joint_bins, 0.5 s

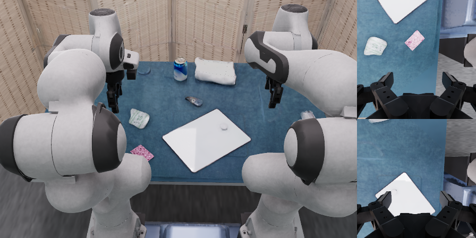R joints -1 -41 -1 -154 0 113 46, 332 -260 306, 2 0 -100, -100 4 -2, 85. L joints 0 -40 1 -154 1 112 46, 324 256 290, -4 0 -100, -100 0 4, 85. Camera -523 48 1098, 69 0 -73, 0 -100 0

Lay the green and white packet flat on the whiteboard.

128 128 128 128 128 128 128 255 123 181 131 132 130 180 148 255
